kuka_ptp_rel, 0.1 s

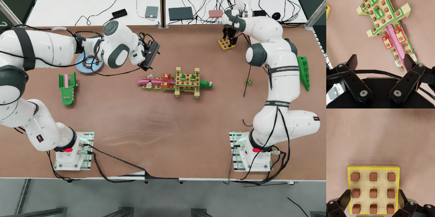R joints 1 65 1 -52 0 116 71, 779 -490 20, -2 0 -100, -94 -35 2, 89. L joints -53 -2 3 -133 -13 160 84, 394 36 282, 24 -44 -87, -77 46 -44, 88. Camera -268 -27 1087, 42 2 -91, 0 -100 -2

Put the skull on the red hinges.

R: PTP_REL {A1 0.14, A2 -0.25, A3 -0.11, A4 -0.49, A5 -0.15, A6 0.42, A7 0.15}
R: GRIP(48.4)
L: GRIP(88.3)
